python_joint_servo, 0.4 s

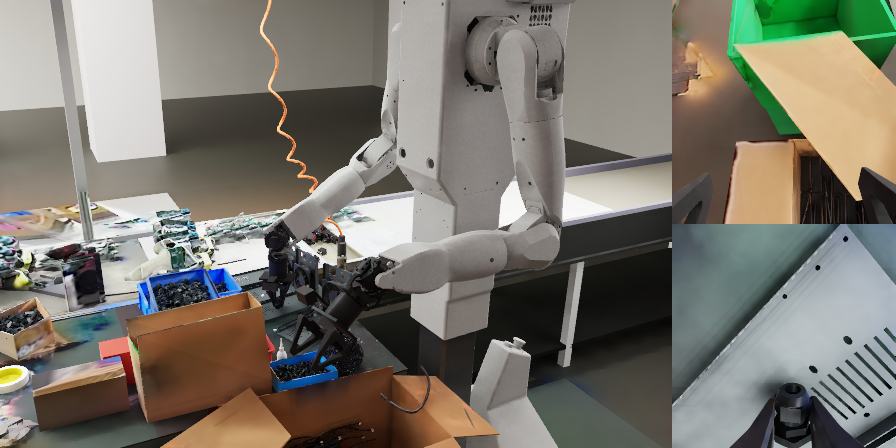R joints 11 -30 11 77 33 -34 52, 361 -384 28, 4 6 -100, 78 -63 0, 21. L joints -5 9 1 -97 1 40 -1, 601 303 275, 79 10 -61, 0 -99 -15, 89. Torso joints -30. Base. Head -20 60. Camera 1084 1305 958, -45 -82 -34, -88 48 0
right.servo_j([0.190, -0.524, 0.200, 1.342, 0.571, -0.597, 0.907])
right.gripper.move(0.021)
left.servo_j([-0.091, 0.165, 0.010, -1.690, 0.016, 0.697, -0.012])
left.gripper.move(0.089)
torso.move(-0.030)
base.move(0.000, 0.000, 0.000)
head.move(-0.344, 1.055)

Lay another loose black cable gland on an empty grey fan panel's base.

right.servo_j([0.179, -0.524, 0.198, 1.324, 0.571, -0.581, 0.897])
right.gripper.move(0.042)
